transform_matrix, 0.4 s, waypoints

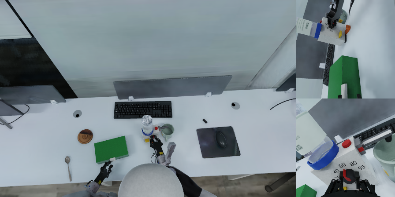R 424 -33 79, 95 27 -14, 15 -82 -54, 24. L 267 255 59, 82 -47 -34, -43 -10 -90, 32. Camera 55 -5 1252, 50 0 -87, -4 -100 -2
right matrix: 0.262 0.153 0.953 0.424 -0.498 -0.825 0.269 -0.033 0.827 -0.545 -0.140 0.079; gripper: 0.024
left matrix: -0.384 -0.433 0.815 0.267 -0.878 -0.102 -0.468 0.255 0.286 -0.896 -0.341 0.059; gripper: 0.032

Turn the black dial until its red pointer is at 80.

right matrix: 0.311 0.084 0.947 0.425 -0.811 -0.495 0.311 -0.035 0.495 -0.865 -0.086 0.079; gripper: 0.000
left matrix: -0.385 -0.433 0.815 0.267 -0.877 -0.101 -0.469 0.255 0.286 -0.896 -0.341 0.059
